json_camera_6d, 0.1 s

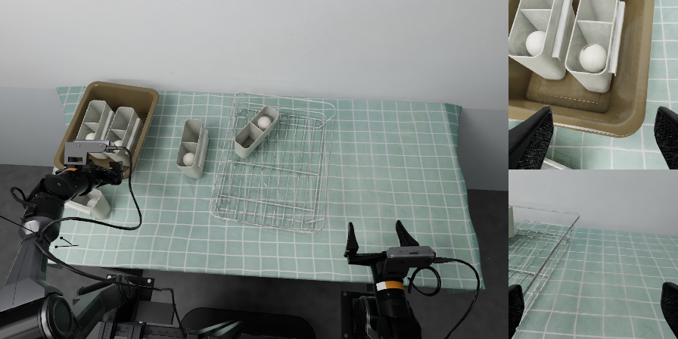R 274 133 748, 0 -78 62, 100 -5 -6, 100. L -375 -10 817, -2 -30 95, 100 2 3, 75. Camera 908, 0 -40 -92
{"right": {"position": [0.274, 0.133, 0.748], "rotation": [-0.078, -0.619, -0.782, 0.997, -0.048, -0.061], "gripper": 0.100}, "left": {"position": [-0.375, -0.010, 0.817], "rotation": [0.026, -0.952, -0.304, 0.999, 0.019, 0.026], "gripper": 0.075}}

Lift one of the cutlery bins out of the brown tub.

{"right": {"position": [0.274, 0.133, 0.748], "rotation": [-0.078, -0.619, -0.782, 0.997, -0.048, -0.061], "gripper": 0.100}, "left": {"position": [-0.397, -0.033, 0.827], "rotation": [0.038, -0.976, -0.215, 0.999, 0.039, -0.003], "gripper": 0.074}}
